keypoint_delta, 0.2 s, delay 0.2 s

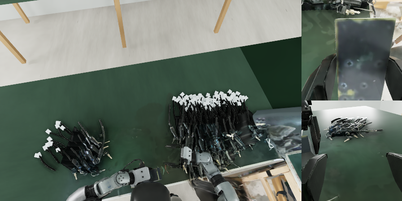R 78 930 188, -99 8 13, 14 5 99, 69. L 10 950 97, 80 58 15, 19 -2 -98, 50. Camera 1054, 0 89 45, 100 -1 0

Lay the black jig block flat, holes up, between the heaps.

R519483516495508515511506522 L524501507478520542493517458
